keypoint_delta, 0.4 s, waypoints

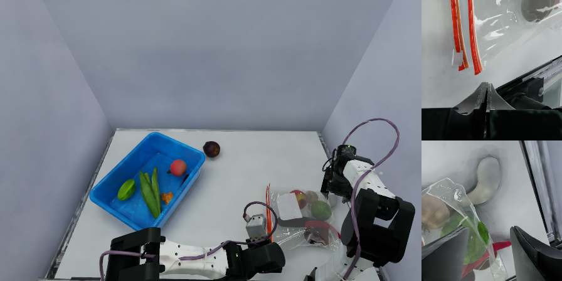R 472 777 392, 34 93 16, 87 -24 -44, 49. L 201 789 186, 60 65 47, 77 -62 -12, 3. Camera 864, -1 75 66, 100 1 0

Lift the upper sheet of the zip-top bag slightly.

R501500496501502488500499488 L499500502505497498498503499
